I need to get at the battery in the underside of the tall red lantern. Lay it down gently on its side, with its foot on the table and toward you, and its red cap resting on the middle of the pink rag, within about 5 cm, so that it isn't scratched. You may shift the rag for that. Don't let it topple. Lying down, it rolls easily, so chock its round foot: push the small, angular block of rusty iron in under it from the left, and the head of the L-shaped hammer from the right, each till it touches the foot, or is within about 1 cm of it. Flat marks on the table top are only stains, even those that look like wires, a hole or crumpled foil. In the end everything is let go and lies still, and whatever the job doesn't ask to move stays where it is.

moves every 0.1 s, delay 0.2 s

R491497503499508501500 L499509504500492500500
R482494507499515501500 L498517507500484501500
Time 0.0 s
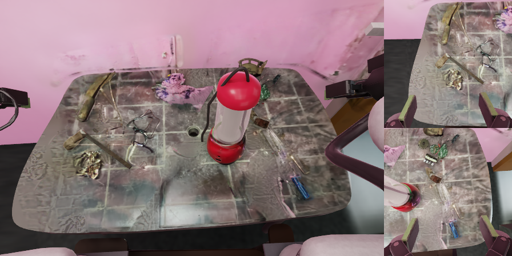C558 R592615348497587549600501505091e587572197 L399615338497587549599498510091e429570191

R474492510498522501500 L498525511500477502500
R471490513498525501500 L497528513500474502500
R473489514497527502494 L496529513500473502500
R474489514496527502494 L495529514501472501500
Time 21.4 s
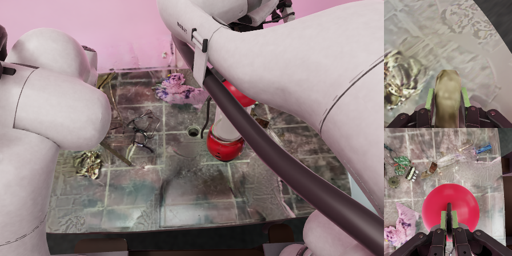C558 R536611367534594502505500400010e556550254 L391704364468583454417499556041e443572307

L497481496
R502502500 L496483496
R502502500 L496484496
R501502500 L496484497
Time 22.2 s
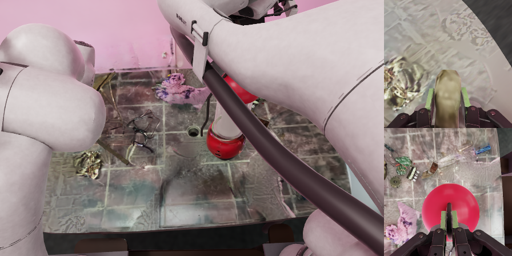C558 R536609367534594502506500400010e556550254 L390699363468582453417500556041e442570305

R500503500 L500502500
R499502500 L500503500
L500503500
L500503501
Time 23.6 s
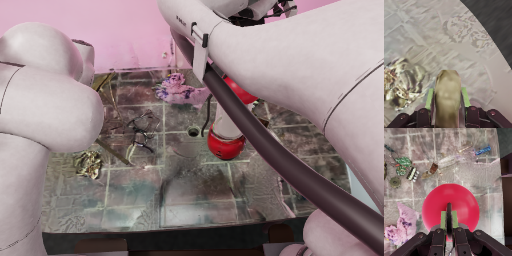C558 R536610367534594502506500400010e556550254 L390699363468582452417500556041e441569305

L500500503
L500500502
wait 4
R494500493500492500490
R487500485500484500490
R482500478500477500490
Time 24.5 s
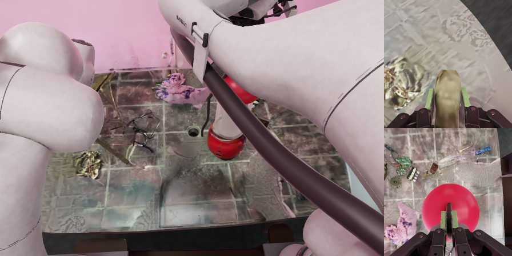C558 R536610367534594502507500400010e557550253 L390699363467582452417500556041e442569305

R482498473500474500490
R483497471501473499490
R484496471501472500490
R485496471502472500490
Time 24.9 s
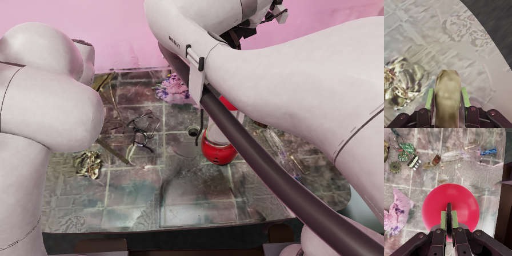C558 R528611361532594509530499405010e558550247 L390699363467582452417500556041e442569305

R486497472502472500490
R487497472502472500490
R487497472502472500490
R486497472502472501490
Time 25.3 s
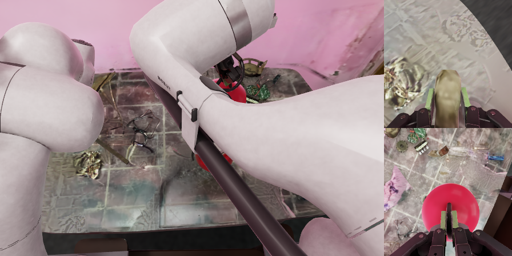C558 R521610352528594519559499419010e561552235 L390699363467582452417500556041e442569305

R486497473502472501490
R486497473502472501490
R486497474502472501490
R486497474501472501490
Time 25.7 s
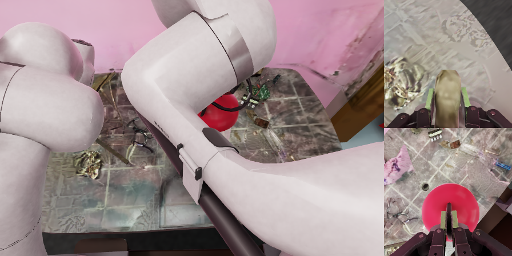C558 R516610345522594525577499436010e564553227 L390699363468582452417500556041e441569305

R485497474501472501490
R485497474501472502490
R484497475502472502490
R484496475502472502490
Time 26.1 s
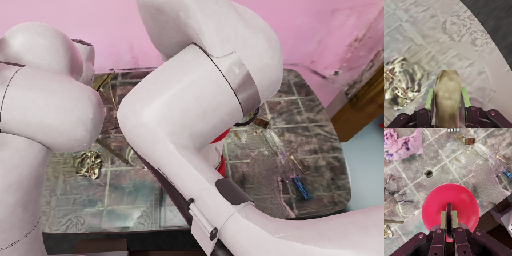C558 R510611337515594529592498460010e570555221 L390699363468582452417500556041e441569305

R484496475502472502490
R485497476502472502490
R485498477502472502490
R489504482502478503490
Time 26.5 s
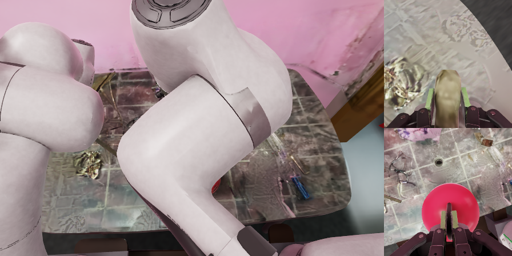C558 R503611328505594532600498491010e578556216 L390699363468582452417500556041e441569305

R492509486502483503490
R497515492502490503490
R501519497501494502490
R503513500501497502490
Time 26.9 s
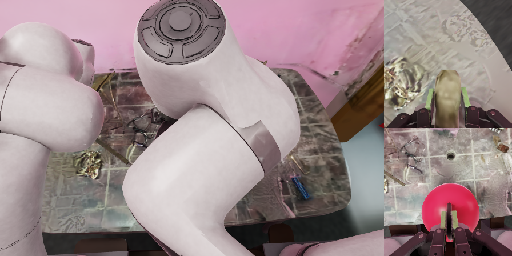C558 R499614324499594533600498506010e582557215 L390699363468582452417500556041e441569305

R503506501502498502490
R500500500500500500490
hold
hold
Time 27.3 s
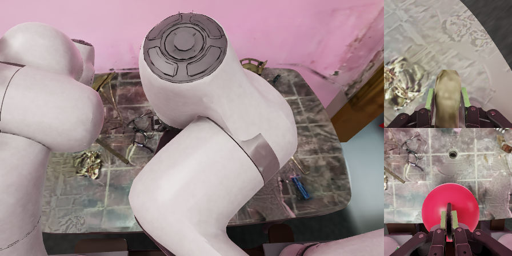C558 R499616323499594533600498508011e583557215 L390699363468582452417500556041e441569305

hold
R501501501
R501502502
R500502511
R500502521
R500502535
R499503547500500501490
R498503554500499501490
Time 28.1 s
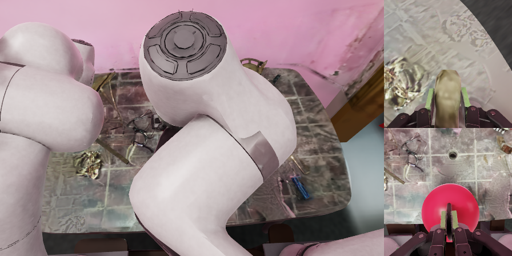C558 R499616326499594533600498507011e581556217 L390699363468582452417500556041e441569305

R497505557500498501490
R497506556
R496508555
R495509543
